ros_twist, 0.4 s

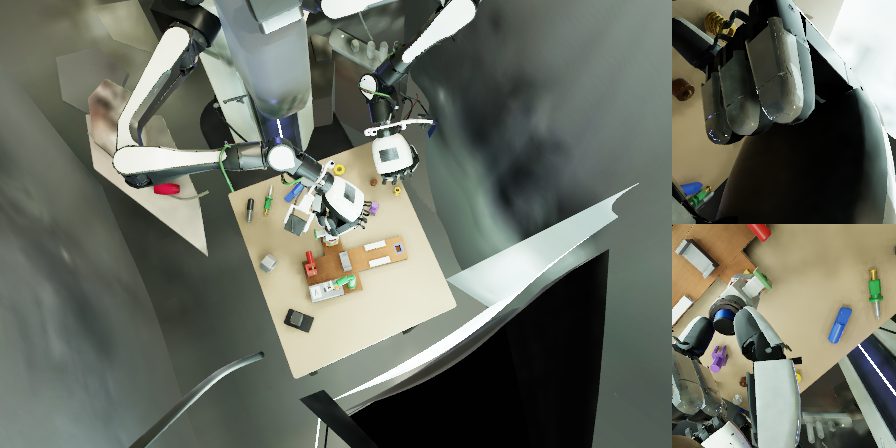R 410 -1 145, -14 8 -99, -68 -73 4, 17, tips 44 95 65, 45 52 70, 22 75 5, 35 74 -9, 46 75 -28. L 289 225 17, -7 -23 -97, 98 -22 -2, 26, tips 39 -100 72, 39 -48 74, 22 -73 14, 36 -74 -2, 51 -73 -16. Camera 766 -135 1452, -26 10 -96, 37 93 0

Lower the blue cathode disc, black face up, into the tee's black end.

right_twist: {linear: {x: -0.002, y: -0.001, z: 0.004}, angular: {x: 0.15, y: 0.31, z: 0.02}}
right_gripper: {position: 0.007}
right_thumb: {thumb_x: 0.000, thumb_y: 0.000, thumb_z: 0.000}
right_index: {index_x: 0.000, index_y: 0.000, index_z: 0.000}
right_middle: {middle_x: 0.000, middle_y: 0.000, middle_z: 0.000}
right_ring: {ring_x: 0.000, ring_y: 0.000, ring_z: 0.000}
right_little: {little_x: 0.000, little_y: 0.000, little_z: 0.000}
left_twist: {linear: {x: 0.000, y: 0.000, z: 0.000}, angular: {x: 0.00, y: 0.00, z: 0.00}}
left_gripper: {position: 0.032}
left_thumb: {thumb_x: 0.000, thumb_y: 0.000, thumb_z: 0.000}
left_index: {index_x: 0.000, index_y: 0.000, index_z: 0.000}
left_middle: {middle_x: 0.000, middle_y: 0.000, middle_z: 0.000}
left_ring: {ring_x: 0.000, ring_y: 0.000, ring_z: 0.000}
left_little: {little_x: 0.000, little_y: 0.000, little_z: 0.000}
